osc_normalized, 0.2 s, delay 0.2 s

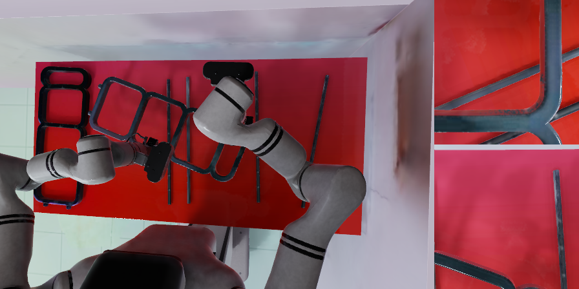R 362 -148 167, 1 0 -100, -1 -100 0, 41. L 273 108 89, 0 1 -100, -94 34 1, 14. Camera 301 -181 858, 0 12 -99, 3 -99 -12

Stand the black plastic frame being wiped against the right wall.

[-0.005, 0.041, -0.040, 0.000, 0.000, 0.000, -0.29, 0.110, -0.054, 0.011, 0.006, -0.007, -0.416, 1.00]
